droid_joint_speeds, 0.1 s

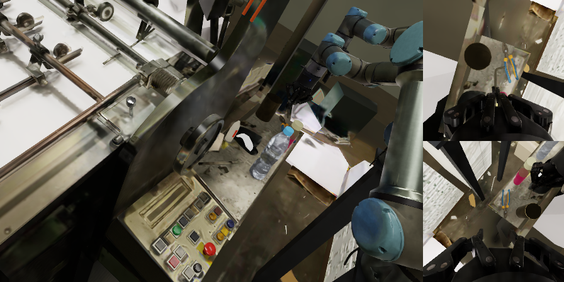R joints 53 -77 112 -118 -89 15, 469 -485 243, -8 10 -99, 77 63 0, 69. L joints 30 -43 74 -118 -89 -169, 489 -248 154, -2 5 -100, -94 -34 0, 4. Camera 411 999 714, 19 -78 -60, -78 -49 39

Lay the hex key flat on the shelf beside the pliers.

[0.00, 0.00, 0.00, 0.00, 0.00, 0.00, 0.20, 0.00, 0.38, 0.01, -0.37, -0.01, -0.03, 1.00]
